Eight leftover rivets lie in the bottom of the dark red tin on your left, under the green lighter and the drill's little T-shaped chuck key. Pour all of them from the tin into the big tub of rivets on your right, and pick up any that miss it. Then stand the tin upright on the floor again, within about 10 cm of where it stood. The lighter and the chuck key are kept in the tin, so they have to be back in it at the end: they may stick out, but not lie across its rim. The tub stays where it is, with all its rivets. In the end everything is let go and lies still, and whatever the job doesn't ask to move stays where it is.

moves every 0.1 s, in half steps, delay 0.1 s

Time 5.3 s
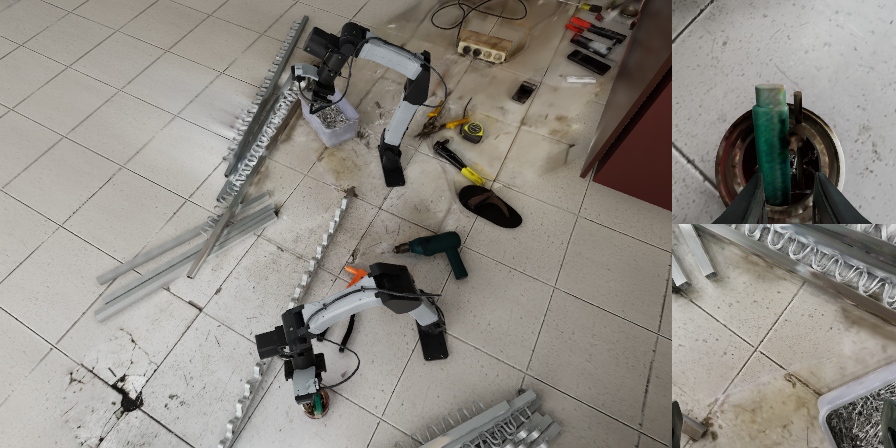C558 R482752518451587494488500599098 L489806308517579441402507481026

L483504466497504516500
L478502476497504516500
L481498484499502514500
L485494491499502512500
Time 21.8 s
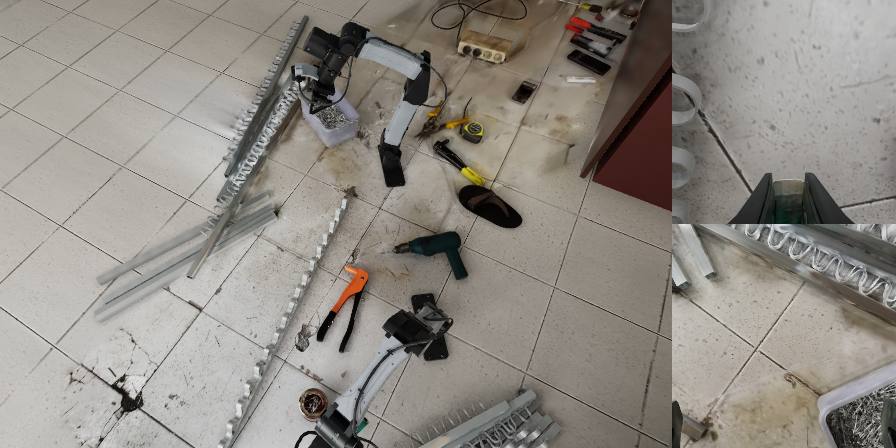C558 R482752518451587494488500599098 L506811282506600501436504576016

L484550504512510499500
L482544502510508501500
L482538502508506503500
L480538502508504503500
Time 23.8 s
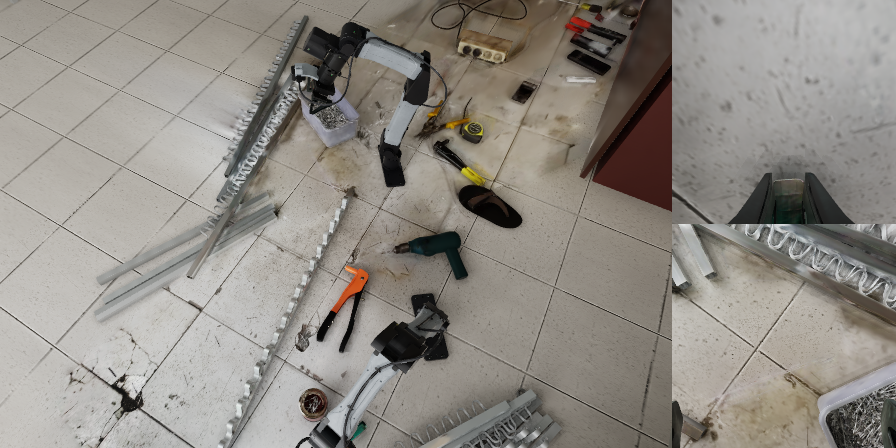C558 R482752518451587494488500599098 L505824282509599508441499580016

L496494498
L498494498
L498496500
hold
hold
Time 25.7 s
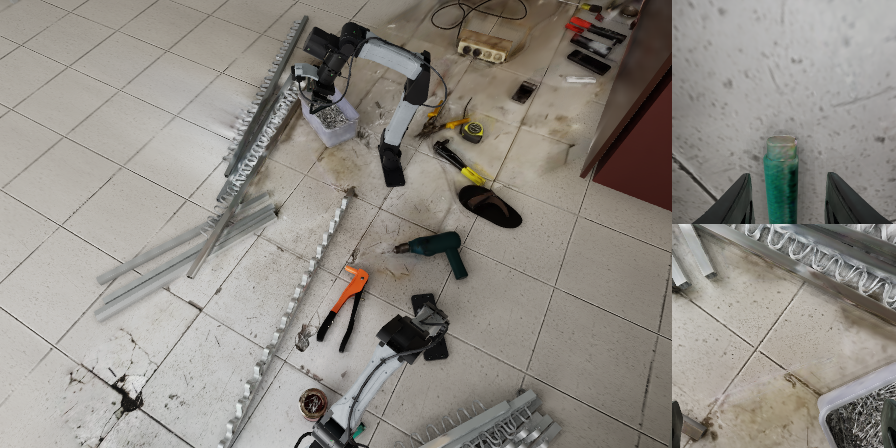C558 R482752518451587494488500599098 L504814283502600503442499581040

L490414501481506532500
L487430513479508534512
L480438516476510540510
L476452524474510544518
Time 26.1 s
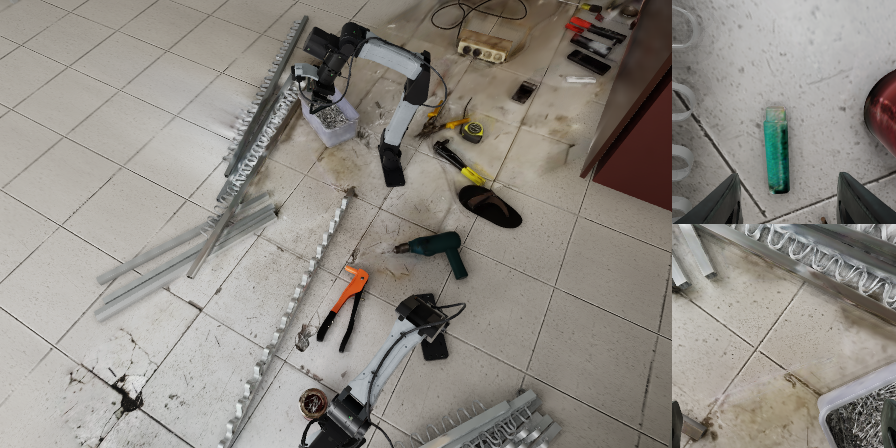C558 R482752518451587494488500599098 L505803286490599495443498582050

L466458523469510549513
L458470524467510551520
L450476523465512553514
L443480525465512555520
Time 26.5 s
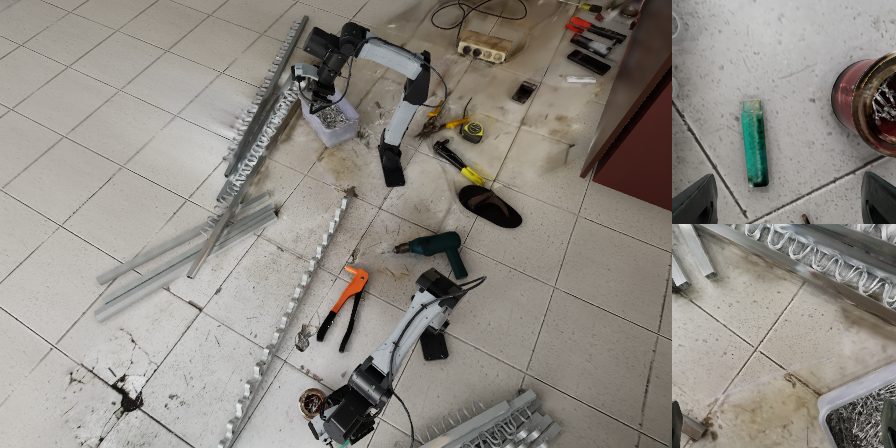C558 R482752518451587494488500599098 L506799293472595486446497584075

L442480523463510557514
L442480523465508557515
L442478519467506553508
L445472509469504547500
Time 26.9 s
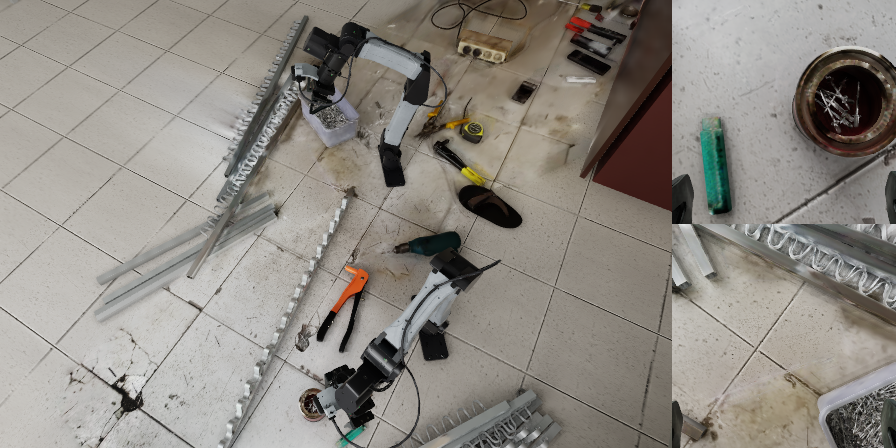C558 R482752518451587494488500599098 L503801302454586477452498588096

L449472503474502542500
L456474500479502536500
L462476500481502530500
L468478501483500527500
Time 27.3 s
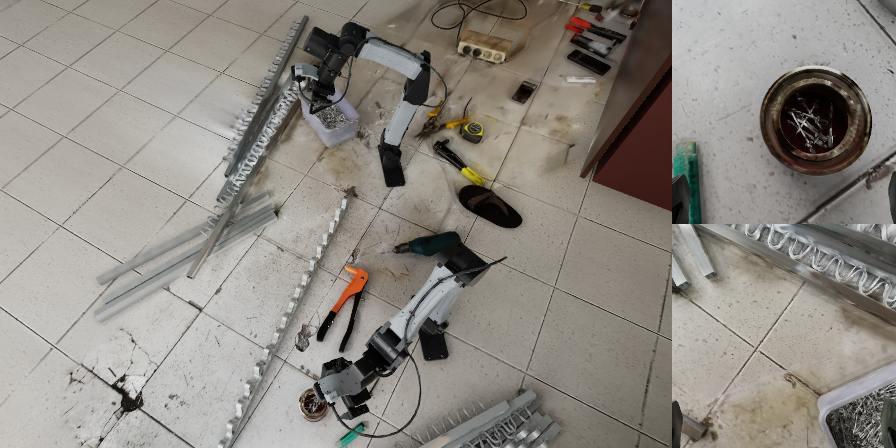C558 R482752518451587494488500599098 L499802306443577471454499589098

L470478501486500525500
L474480502486500523500
L476480500486500523500
L478480500486500521500
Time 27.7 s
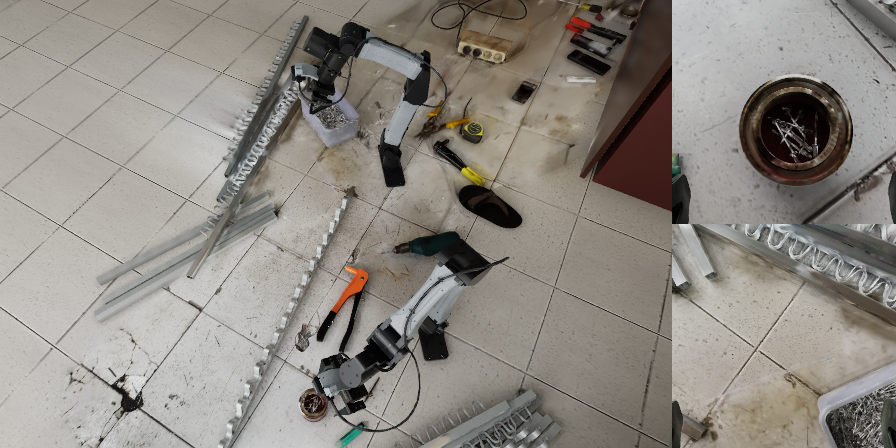C558 R482752518451587494488500599098 L497803308438573470455498589098

L480478494486498517500
L483474490487498515500
L485476487489498513500
L487478487491498513500
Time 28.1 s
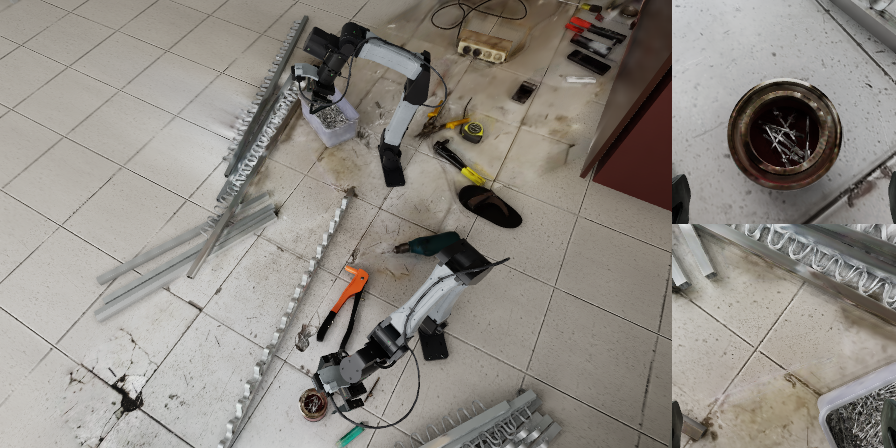C558 R482752518451587494488500599098 L496803309436570469455499589098

L489480489491498511500
L489480489491498511500
L491482491493498511500
L491486491493498509500
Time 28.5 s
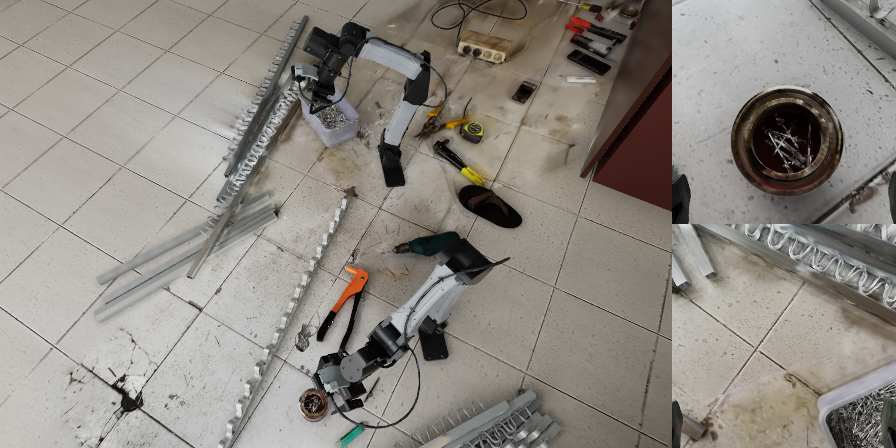C558 R482752518451587494488500599098 L495802309434568467455499589098

L494490495495500506500
L496494496
hold
hold
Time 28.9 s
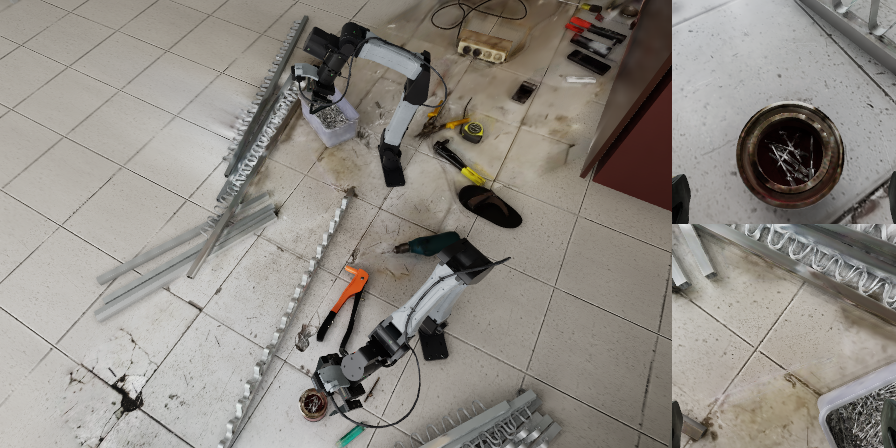C558 R482752518451587494488500599098 L494800308432565465454500589098

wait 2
L490520497
L481542492
L473562489
L473572489
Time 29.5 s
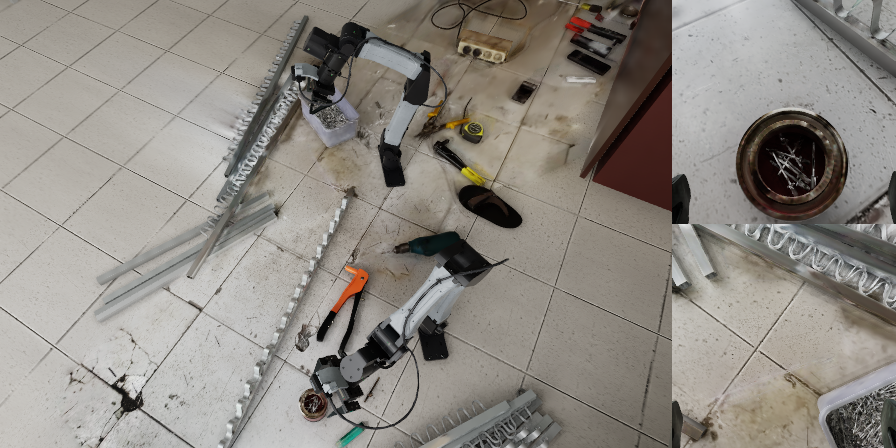C558 R482752518451587494488500599098 L492803307432565465455500589098

L479548492
L479530488
L479524488
L483532490
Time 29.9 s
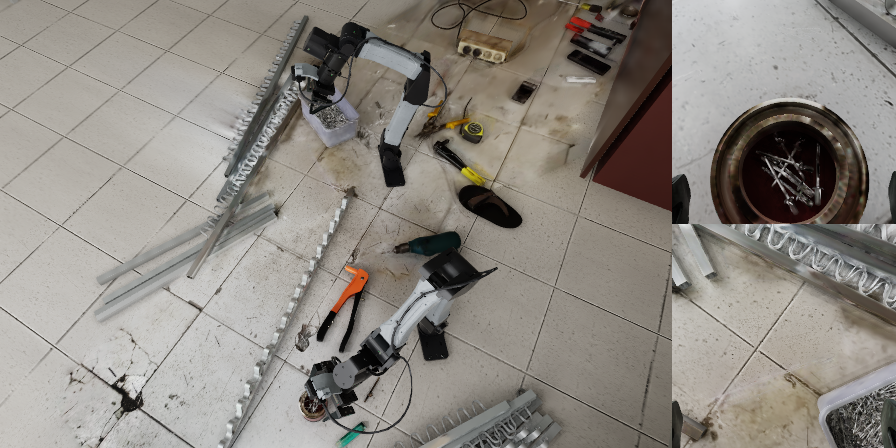C558 R482752518451587494488500599098 L489810306432565466455500589098

L486536495
L490528497
L492524497
L492524497
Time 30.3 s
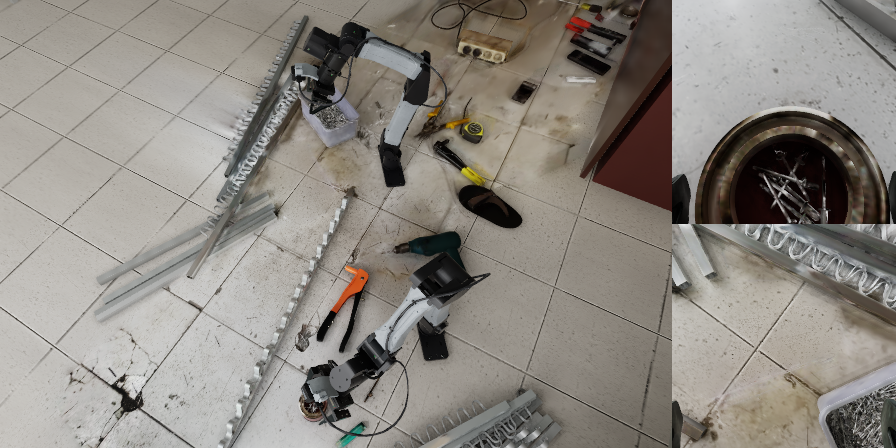C558 R482752518451587494488500599098 L487814304432565466455501589098

L492528497
L494532499
L494528499
L496520500
